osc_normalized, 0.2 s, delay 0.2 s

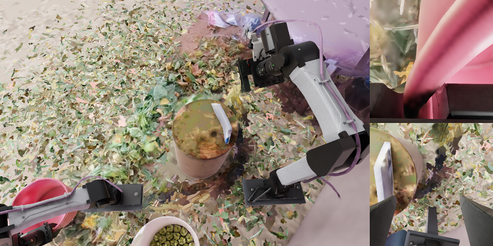R 318 -223 537, 48 12 -87, 24 -97 0, 86. L -95 613 83, 27 4 -96, 89 37 27, 13. Camera -139 38 1141, 47 -1 -88, -4 -100 0

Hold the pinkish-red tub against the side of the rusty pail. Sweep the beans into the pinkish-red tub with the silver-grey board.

[-0.001, -0.001, 0.002, 0.002, -0.002, 0.004, -1.00, -0.003, -0.008, -0.003, -0.008, 0.003, 0.001, 1.00]
